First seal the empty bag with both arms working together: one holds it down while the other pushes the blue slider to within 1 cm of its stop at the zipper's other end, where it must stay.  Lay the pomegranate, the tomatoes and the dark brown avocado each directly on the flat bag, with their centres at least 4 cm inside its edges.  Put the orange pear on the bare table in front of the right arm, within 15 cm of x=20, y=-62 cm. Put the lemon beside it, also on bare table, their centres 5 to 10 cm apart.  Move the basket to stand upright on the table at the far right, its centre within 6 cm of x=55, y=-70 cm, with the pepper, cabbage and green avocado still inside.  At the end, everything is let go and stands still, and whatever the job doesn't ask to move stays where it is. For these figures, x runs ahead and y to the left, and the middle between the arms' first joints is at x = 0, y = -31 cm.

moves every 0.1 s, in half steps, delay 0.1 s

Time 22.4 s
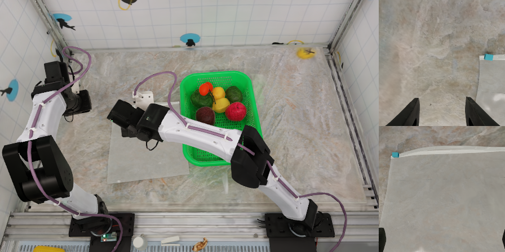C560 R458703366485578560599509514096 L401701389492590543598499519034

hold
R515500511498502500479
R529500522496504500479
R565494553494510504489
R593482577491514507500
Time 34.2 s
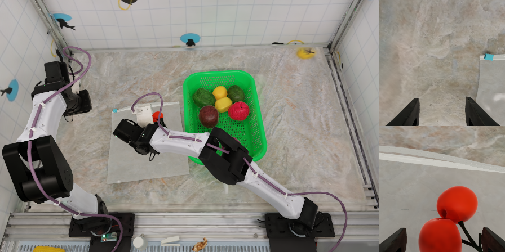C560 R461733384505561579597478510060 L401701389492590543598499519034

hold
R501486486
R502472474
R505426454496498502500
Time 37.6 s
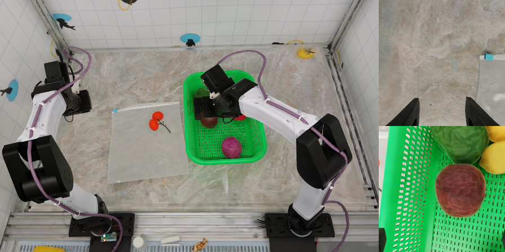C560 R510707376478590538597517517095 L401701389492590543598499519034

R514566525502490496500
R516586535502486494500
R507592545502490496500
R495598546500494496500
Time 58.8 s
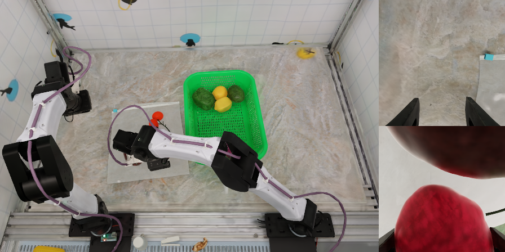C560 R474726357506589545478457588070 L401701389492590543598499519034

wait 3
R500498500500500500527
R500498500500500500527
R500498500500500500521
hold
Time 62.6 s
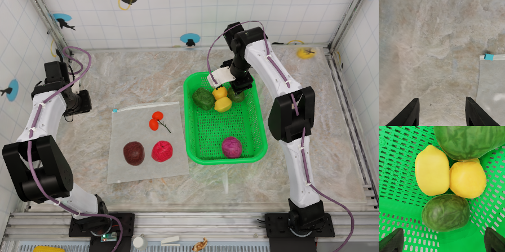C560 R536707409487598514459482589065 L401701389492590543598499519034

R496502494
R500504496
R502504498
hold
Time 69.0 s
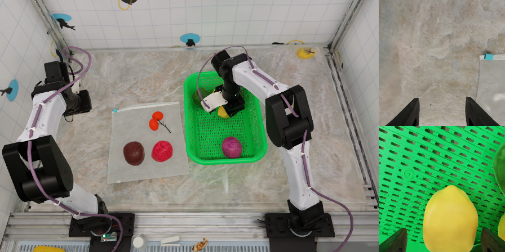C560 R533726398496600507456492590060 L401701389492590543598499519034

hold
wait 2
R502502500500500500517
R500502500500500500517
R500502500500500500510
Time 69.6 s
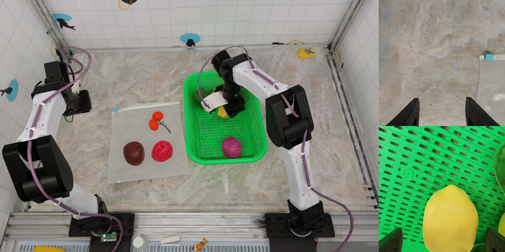C560 R533726398496600507457492590071 L401701389492590543598499519034

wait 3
R498510502
R498518504
R496524504
R496528504
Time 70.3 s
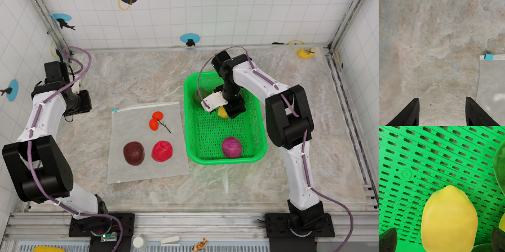C560 R533726398496600508457491590077 L401701389492590543598499519034

R496526504
R498522502
R498522500
R500522498
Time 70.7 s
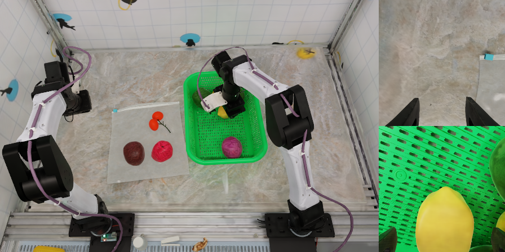C560 R532727399495599509457489590077 L401701389492590543598499519034

R500522496
R500522496
R500522496
R500520496
R500518496
R500510498
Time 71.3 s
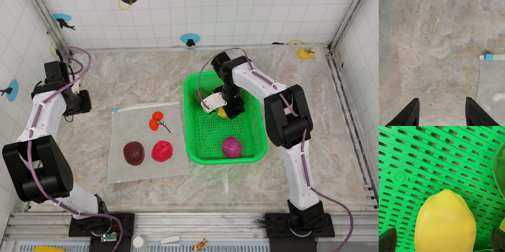C560 R532729399496600508457490590077 L401701389492590543598499519034

hold
hold
R498500500500500500460
R498500500500500500460
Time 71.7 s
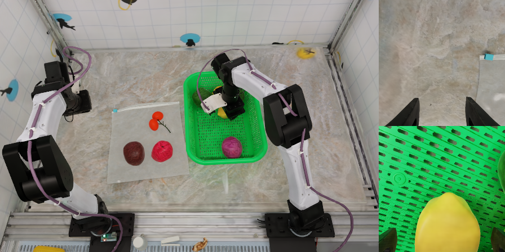C560 R532730399496600508457491590067 L401701389492590543598499519034

R498500500500500500462
R498500500500500500478
R498500500500500500480
R500500500500500500480
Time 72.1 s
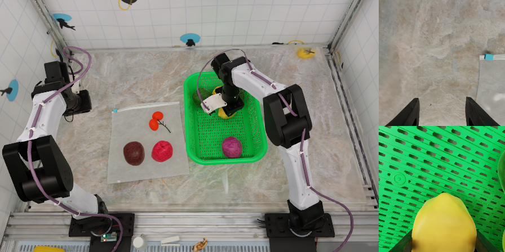C560 R532730399496600508457491590041 L401701389492590543598499519034

R500500500500500500480
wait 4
R500480500
R500462498
R500422494
R503388488504500502490
R512350475506500502490
R523322461510500505490
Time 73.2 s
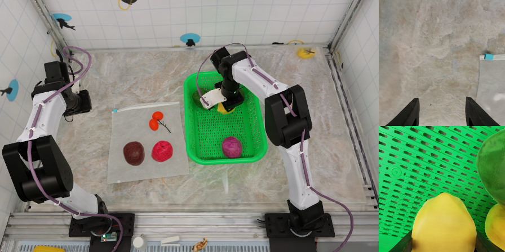C560 R532723400495599509457490590041 L401701389492590543598499519034

R558318448512510505490
R589332436510518505490
R632386417502528502490
R657440402494534500490
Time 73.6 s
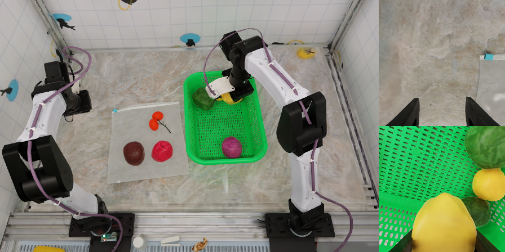C560 R538701396493598516461482590041 L401701389492590543598499519034

R662474395490534497490
R651478402494534500490
R643472407500530502490
R642470411502528502490
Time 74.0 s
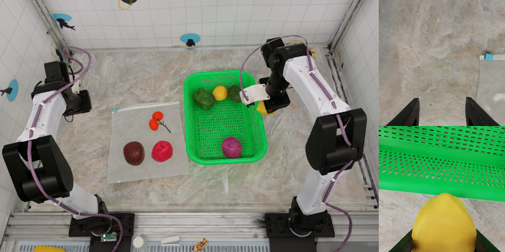C560 R566699380498599510481490598041 L401701389492590543598499519034

R640472413504526500490
R638478411502524500490
R633492407500524500490
R629504409498524500490
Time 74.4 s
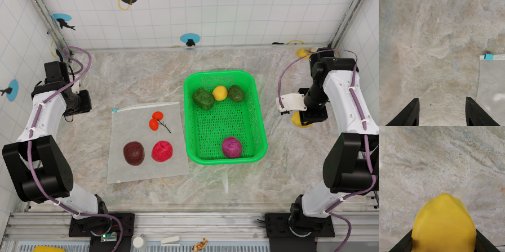C560 R592698366500600510502490600041 L401701389492590543598499519034

R599546423498514500490
R574580441
R542612469506494498490
R528620496514490497490
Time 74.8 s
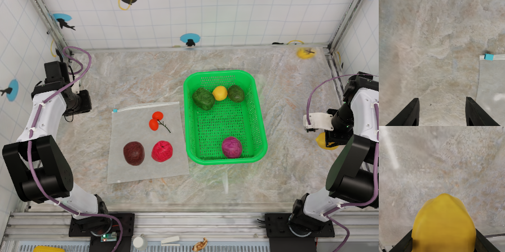C560 R608710350499600501515499599041 L401701389492590543598499519034

R523600516519492493490
R522582526520492493490
R520556529519494493490
R514538525516496495490
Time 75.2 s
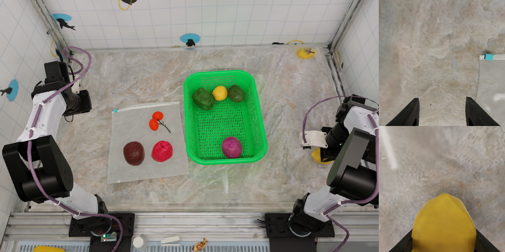C560 R610728348499600502513498599041 L401701389492590543598499519034

R506516522512494497490
R499504518510494499490
R497502514508494501490
R495502510506494500490
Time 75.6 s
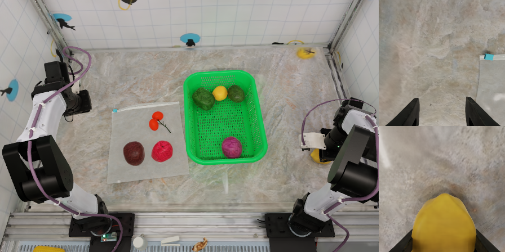C560 R611731350501600506512494599041 L401701389492590543598499519034

R495502508506496500490
R496502506
R494502504
R494502504
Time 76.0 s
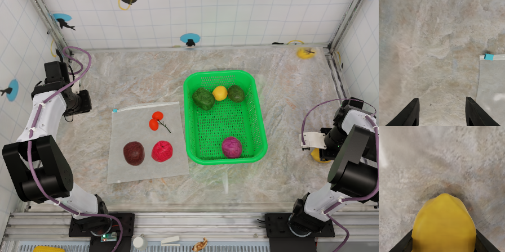C560 R611731351502600507511493599041 L401701389492590543598499519034

R494500502
R494500502
R494502502
R494502502
R494500502
R494500502
R494500502
R494502502502496502523
R494502502502498502523
R494500502502498502518
R494496502
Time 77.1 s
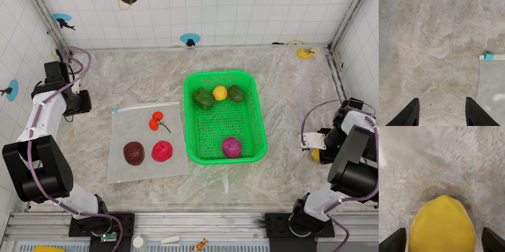C560 R611731351502600508511492599062 L401701389492590543598499519034

R494496504
R496496502
R496476502
R498458500
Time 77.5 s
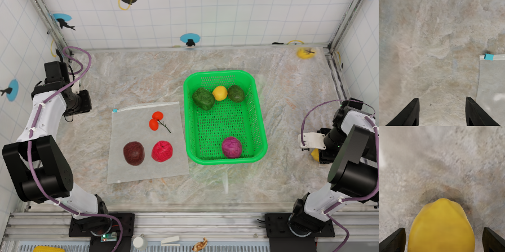C560 R611732351501600508510492599062 L401701389492590543598499519034

R494406502502496502500
R490360503504492502500
R473332510506484504500
R453334507503478508500
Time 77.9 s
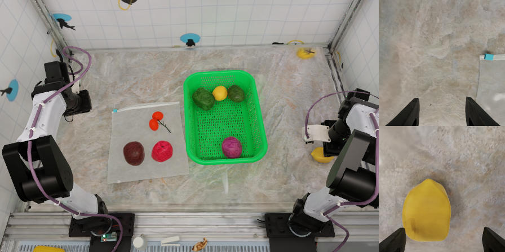C560 R612719355502599513508487599062 L401701389492590543598499519034

R415376518499472512512
R390410533499470514512
R370450553501470514506
R369478571501476514500
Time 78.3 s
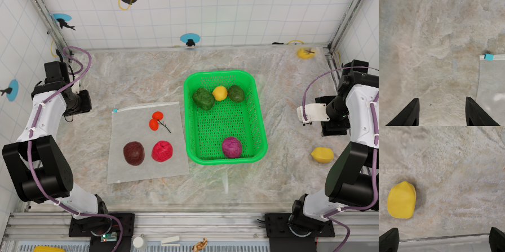C560 R600699366497598521489479597074 L401701389492590543598499519034

R374498586503482514500
R377500598505486512500
R380492610513488511500
R379488622519488511500
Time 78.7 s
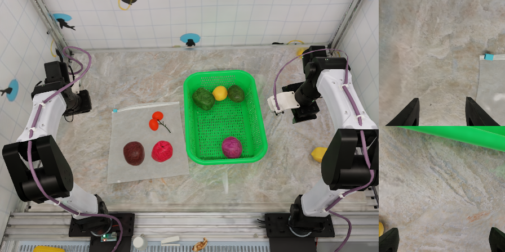C560 R577700379488598518472479594074 L401701389492590543598499519034

R379488624521486511500
R377490626521486511500
R375490628521484511500
R373490628521484513500
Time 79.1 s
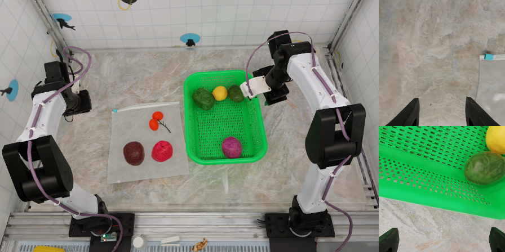C560 R556700398481595523461471587074 L401701389492590543598499519034

R384500616515484511500
R395510603509486509500
R431524567498494504500
R462534531486500499500
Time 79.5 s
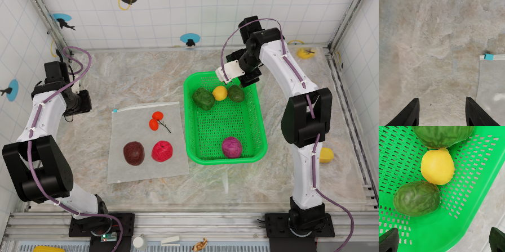C560 R536701419473591530453460579074 L401701389492590543598499519034

R492528499482504497500
R503516490484504497500
R505508486488506499500
R503502490492506499500
